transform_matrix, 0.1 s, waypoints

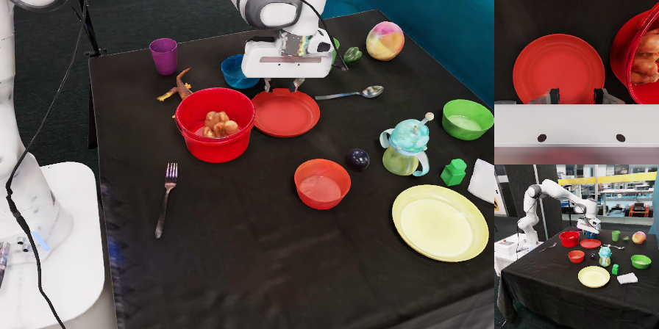R 607 36 113, -15 1 -99, -98 9 15, 45. Camera 287 -694 704, 21 65 -73, 95 -31 0
matrix: -0.094 -0.983 -0.154 0.607 -0.996 0.094 0.007 0.036 0.007 0.154 -0.988 0.113; gripper: 0.045

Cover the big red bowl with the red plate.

matrix: -0.091 -0.983 -0.160 0.629 -0.996 0.090 0.013 0.036 0.001 0.160 -0.987 0.112; gripper: 0.041
